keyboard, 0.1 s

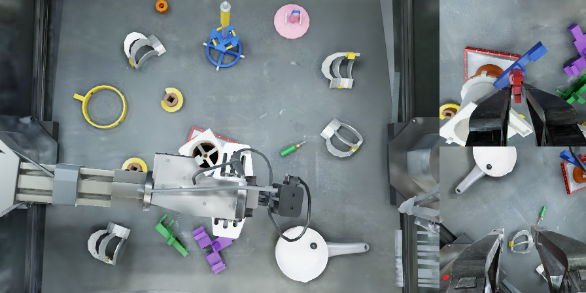R 297 472 -75, -42 89 -18, -77 -25 58, 30. L 12 593 -39, 0 100 0, -13 0 -99, 7. Camera 721, 0 100 6, 100 0 0

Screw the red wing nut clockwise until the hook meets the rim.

L> e6 x7
